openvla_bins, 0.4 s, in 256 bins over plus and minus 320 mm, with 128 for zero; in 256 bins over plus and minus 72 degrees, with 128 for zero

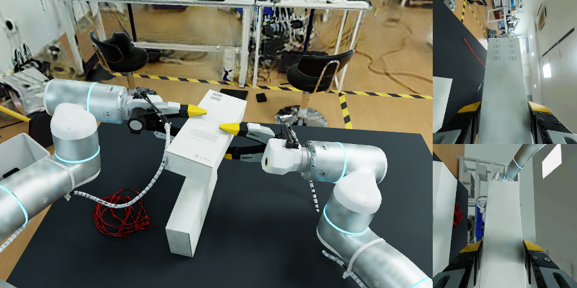R 10 -10 819, -99 -9 -11, 14 -73 -67, 73. L -38 -48 851, 99 12 6, 13 -73 -67, 76. Camera 792, 0 -74 -67

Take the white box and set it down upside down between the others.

128 128 128 128 128 128 73 129 128 128 128 128 128 182
